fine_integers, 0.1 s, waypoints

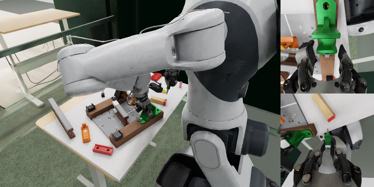R 205 -112 148, 6 12 -99, -46 -88 -13, 13. L 227 89 81, -7 -23 -97, -96 27 0, 54. Camera -114 660 698, 44 -67 -60, -83 -55 0
20456,-11196,14750,-29229,7253,-447,1253,22658,8875,8120,17756,-23396,2140,5441

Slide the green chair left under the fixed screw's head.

20476,-11272,14724,-29223,7425,-342,0,22954,9334,10364,17640,-23371,2290,5488
